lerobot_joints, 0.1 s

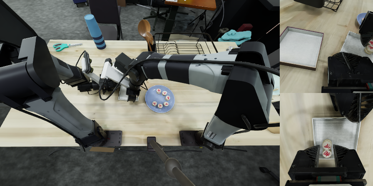R joints 54 116 85 -49 -8 -33, 231 110 30, 0 23 -97, 100 -5 -1, 36. L joints 22 114 47 -33 72 93, 308 178 31, 31 -90 -30, -92 -36 12, 0. Camera 21 65 525, 40 -1 -92, 0 -100 2
{"right_j1.pos": 53.6, "right_j2.pos": 115.7, "right_j3.pos": 85.3, "right_j4.pos": -49.0, "right_j5.pos": -7.6, "right_j6.pos": -32.6, "right_grip.pos": 39, "left_j1.pos": 22.1, "left_j2.pos": 114.1, "left_j3.pos": 47.5, "left_j4.pos": -32.9, "left_j5.pos": 72.2, "left_j6.pos": 92.6, "left_grip.pos": 0}

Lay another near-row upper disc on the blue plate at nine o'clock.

{"right_j1.pos": 53.6, "right_j2.pos": 115.6, "right_j3.pos": 84.9, "right_j4.pos": -48.5, "right_j5.pos": -7.8, "right_j6.pos": -32.6, "right_grip.pos": 39, "left_j1.pos": 22.2, "left_j2.pos": 114.2, "left_j3.pos": 47.1, "left_j4.pos": -33.1, "left_j5.pos": 70.7, "left_j6.pos": 92.3, "left_grip.pos": 0}
